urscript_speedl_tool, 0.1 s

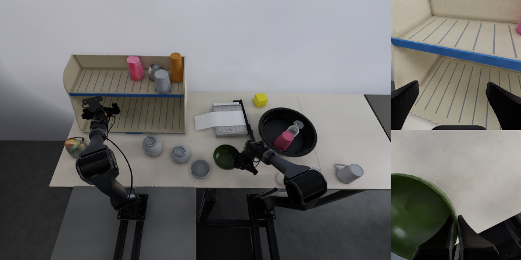R 229 936 363, -16 98 11, 75 19 -63, 6. L -443 788 604, -32 46 83, 95 8 32, 99. Camera 1017, 2 86 52, 100 -2 0

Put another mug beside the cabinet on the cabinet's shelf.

speedl(in_tool([-0.007, 0.004, 0.003, 0.00, 0.00, 0.00]), a=5) # right
rq_move(255) # right
speedl(in_tool([-0.100, -0.101, -0.018, 0.12, -0.02, -0.04]), a=5) # left
rq_move(0) # left
